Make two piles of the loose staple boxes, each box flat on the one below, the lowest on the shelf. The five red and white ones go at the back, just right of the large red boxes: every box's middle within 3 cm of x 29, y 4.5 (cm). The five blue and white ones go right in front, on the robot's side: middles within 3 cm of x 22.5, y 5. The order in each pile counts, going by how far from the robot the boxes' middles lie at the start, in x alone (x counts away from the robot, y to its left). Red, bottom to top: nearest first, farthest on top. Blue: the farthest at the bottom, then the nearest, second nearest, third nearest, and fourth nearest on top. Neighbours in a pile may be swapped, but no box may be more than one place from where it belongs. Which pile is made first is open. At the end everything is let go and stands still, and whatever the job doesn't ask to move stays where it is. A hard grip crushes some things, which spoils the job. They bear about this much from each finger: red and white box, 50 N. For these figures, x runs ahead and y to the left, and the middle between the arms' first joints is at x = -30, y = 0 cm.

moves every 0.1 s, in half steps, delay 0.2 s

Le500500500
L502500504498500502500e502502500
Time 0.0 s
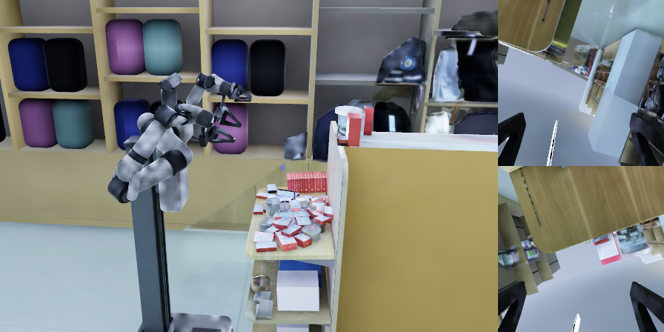C520 R488612623591541493522467592089e392654601 L502609750592538488499531595089e415652795

L507498507494500501500e506502501
L509492513490500501500e510504501
L512490517488502501500e514506500
L514484521486502502500e518506502
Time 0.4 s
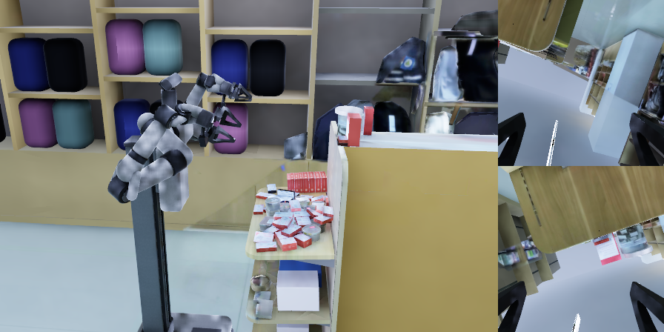C520 R488612623591541493522467592089e392654601 L502608750591538486500533594089e416653795

L517484524484502502500e520508502
L521484526482500502500e524508501
L523484530480500502500e526510499
L525482529478502502500e530508501
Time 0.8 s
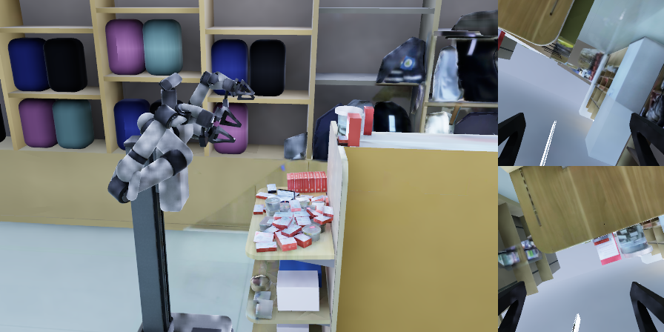C520 R488612623591541493522467592089e392654601 L506605753590538480502543590089e420653796

L530480531478504502500e534508500
L534482531476504503500e538508500
L535484526476506505500e540506498
L539486522475508507500e544506497
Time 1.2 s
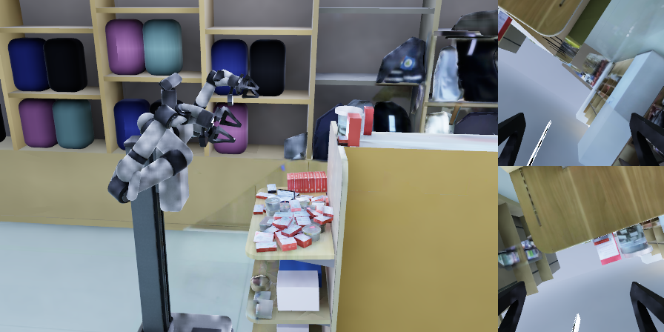C520 R488612623591541493522467592089e392654601 L512602758588536470504557582089e427654796

L542488518475510507500e548504497
L545488511477512507500e550502495
L547490503477514509500e554498494
L550492495477516511500e555496492
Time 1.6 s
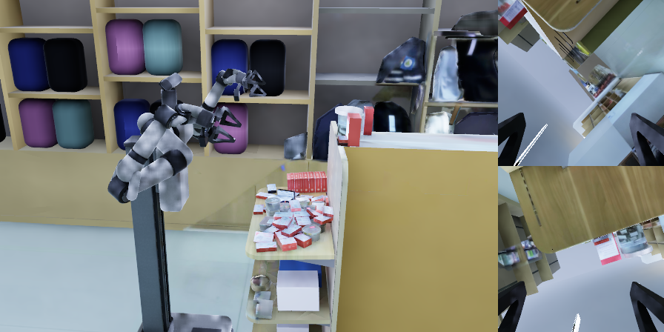C520 R488612623591541493522467592089e392654601 L520600761583534457507571570089e436655795

L551494484479516510500e557494490
L553494472481518512500e559490488
L552496460483522512500e561484485
L551496450485524514500e563480483
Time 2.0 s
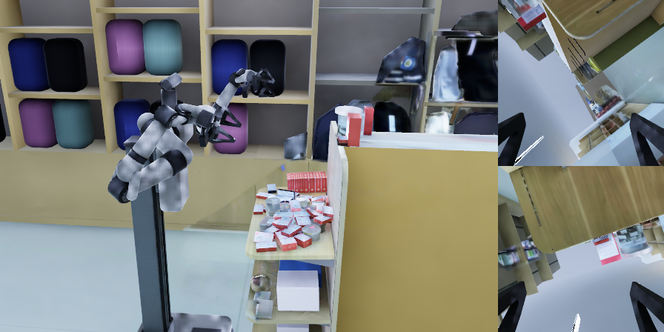C520 R488612623591541493522467592089e392654601 L531599757574533441509582557089e447653794

L547498437488524515500e562476481
L542498423492526515500e562472479
L537500412496528517500e560466475
L532504402500528518500e559462473
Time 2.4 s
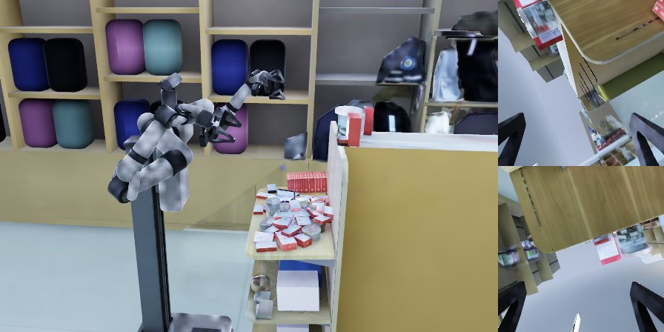C520 R488612623591541493522467592089e392654601 L541600744558534426508588547089e459648790

L523508393504528516500e557458472
L514512390508528515500e553456470
L504516385512530517500e549452467
L493522382518530516500e546448465
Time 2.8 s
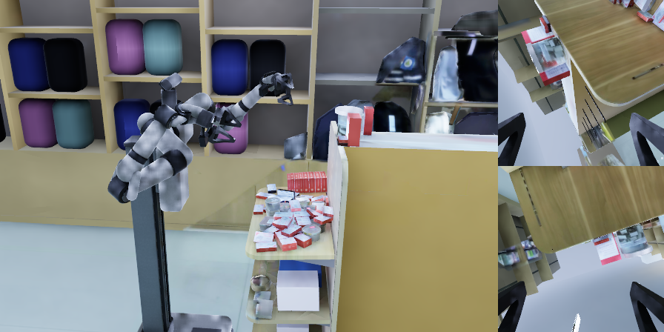C520 R488612623591541493522467592089e392654601 L546603723537542417506588547089e470641785

L483526383522528514500e540446465
L476534390523526512500e536446464
L471542397527524511500e530446465
L466552405529524511500e526446463
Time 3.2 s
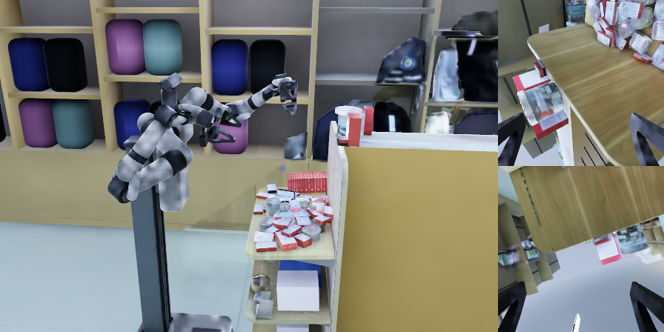C520 R488612623591541493522467592089e392654601 L543610700514556418505582557089e478631778

L461556416533522510500e522444461
L458560430535520508500e518444464
L458564442537518506500e512446464
L459568456539516504500e510448465
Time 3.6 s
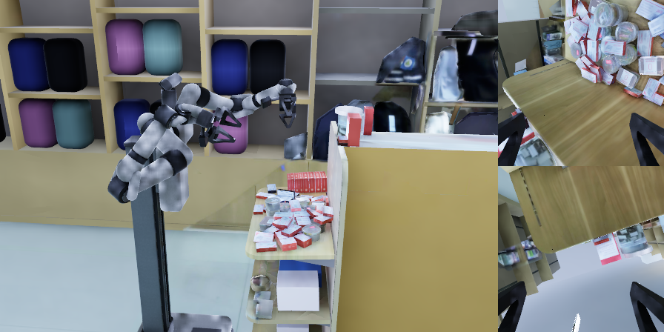C520 R488612623591541493522467592089e392654601 L536622683496572431508569572089e482620772

L463570470539514504500e506450467
L466568482538512502500e503452468
L469566493538510500500e499454470
L472564505538508498500e497456472
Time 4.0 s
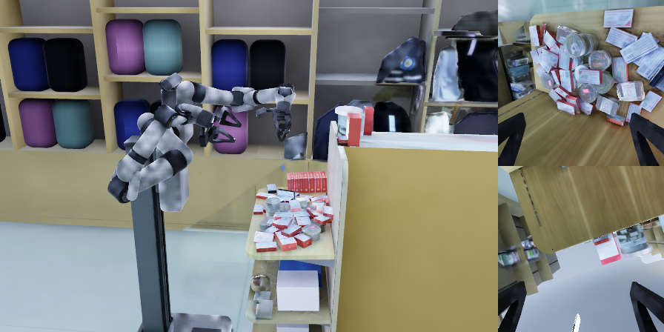C520 R488612623591541493522467592089e392654601 L528637676487587453513549586089e484610765

L479560514536506498500e495460472
L486554522534506498500e495464474
L489548527532504497500e495466476
L489542529530504497500e494470479
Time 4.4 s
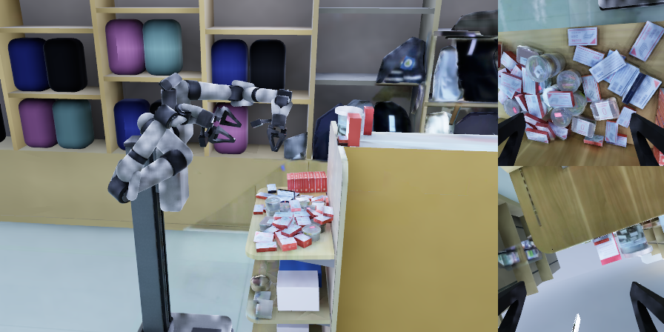C520 R488612623591541493522467592089e392654601 L524649678485596475516527595089e483603761

L493536529526502497500e494474481
L497528528524502497500e494478483
L497524526522502496500e494482485
L498518522518502496500e497486488
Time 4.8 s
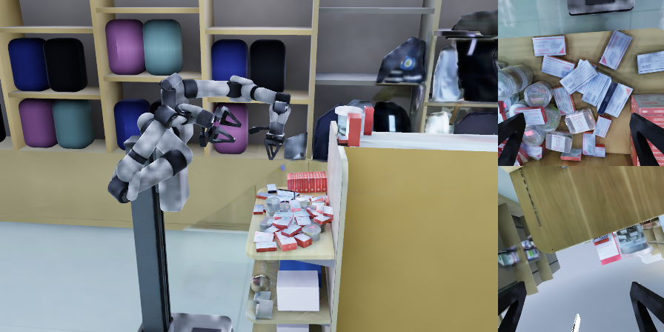C520 R488612623591541493522467592089e392654601 L522657684486599492518510598089e482597757

L500514518512502499500e497490490
L501510512508500499500e499494494
L499506506e500498496
L496504502
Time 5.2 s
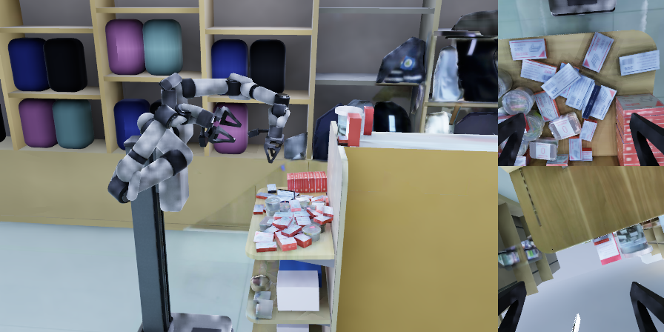C520 R488612623591541493522467592089e392654601 L522659687488599500518502598089e481595756

L498504502
L498506502
L498504500
L498504502
hold
